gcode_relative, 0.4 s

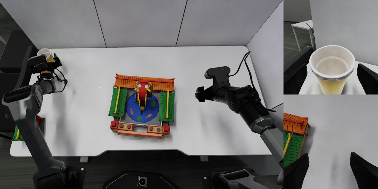R 322 -248 203, 52 9 -85, 17 -98 1, 71. L 572 515 70, 90 35 -25, 36 -93 0, 90. Camera 2 -5 852, 42 2 -91, 1 -100 -2

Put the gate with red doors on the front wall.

T1 G91 G1 X0.0 Y0.0 Z0.0 A0.0 B0.0 C0.0 S72.1
T2 G91 G1 X-62.9 Y-11.2 Z26.6 A-0.1 B5.2 C0.6 S90.6
